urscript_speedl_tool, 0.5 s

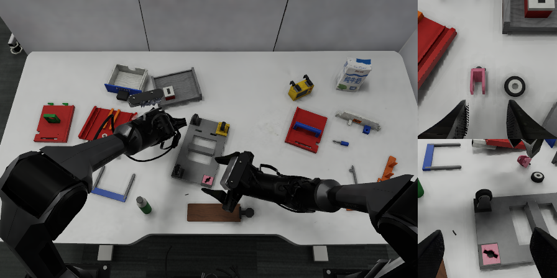R 10 748 257, -79 51 35, 38 -5 92, 75. L -138 768 394, -15 89 43, 96 2 28, 32. Camera 840, 0 90 43, 100 0 0

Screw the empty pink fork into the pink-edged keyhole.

speedl(in_tool([0.000, 0.000, 0.000, 0.00, 0.00, 0.00]), a=5) # right
rq_move(62) # right
speedl(in_tool([-0.001, -0.019, 0.022, 0.01, 0.02, -0.04]), a=5) # left
rq_move(172) # left
